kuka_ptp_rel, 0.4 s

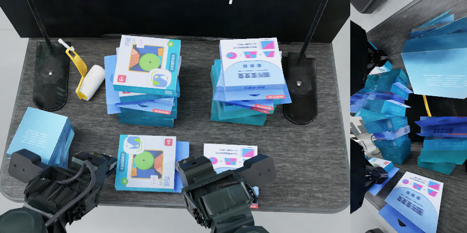R joints -9 -12 50 -89 -111 -24 -44, 453 19 48, 57 31 -76, -71 -27 -64, 0. L joints -18 46 -61 -101 142 -25 28, 459 170 50, 58 -30 -76, 72 -26 65, 0. Camera 163 29 907, 42 1 -91, 2 -100 0

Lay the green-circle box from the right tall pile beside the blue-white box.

R: PTP_REL {A1 -1.42, A2 -0.05, A3 2.26, A4 3.63, A5 -3.02, A6 -0.77, A7 3.70}
L: PTP_REL {A1 0.00, A2 -1.56, A3 -0.62, A4 3.93, A5 -0.03, A6 1.61, A7 -2.01}
